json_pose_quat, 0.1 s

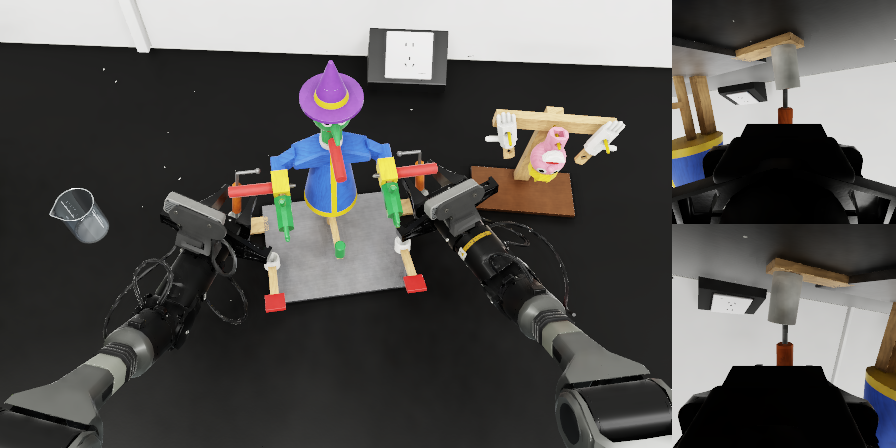R 624 -155 93, 90 41 -11, -42 89 -14, 39. L 588 122 92, 92 -35 -16, 37 92 13, 37. Camera 135 -4 824, 49 -2 -87, -3 -100 1
{"right": {"position": [0.624, -0.155, 0.093], "rotation": [0.661, -0.210, 0.714, 0.095], "gripper": 0.039}, "left": {"position": [0.588, 0.122, 0.092], "rotation": [0.642, 0.186, 0.740, -0.075], "gripper": 0.037}}

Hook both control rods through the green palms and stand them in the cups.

{"right": {"position": [0.624, -0.155, 0.094], "rotation": [0.663, -0.212, 0.711, 0.095], "gripper": 0.038}, "left": {"position": [0.588, 0.122, 0.094], "rotation": [0.644, 0.186, 0.738, -0.075], "gripper": 0.038}}
